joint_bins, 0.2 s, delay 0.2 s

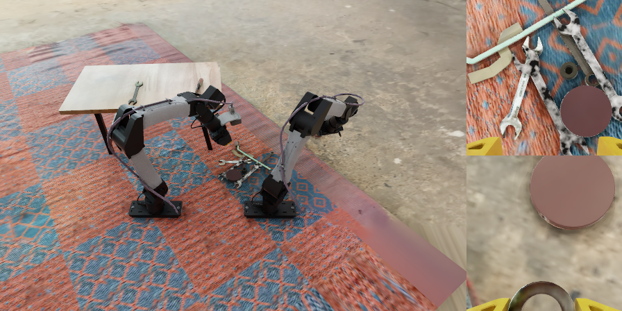R joints -45 118 89 -41 -29 -55, 389 -490 92, 57 13 -81, 26 -97 3, 29. L joints -46 79 68 -48 12 24, 215 -53 198, 21 -52 -83, -95 -30 -5, 44. Camera -741 -84 990, 73 0 -68, 0 -100 0

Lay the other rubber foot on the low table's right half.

130 135 116 142 129 130 70 129 128 128 127 129 128 121
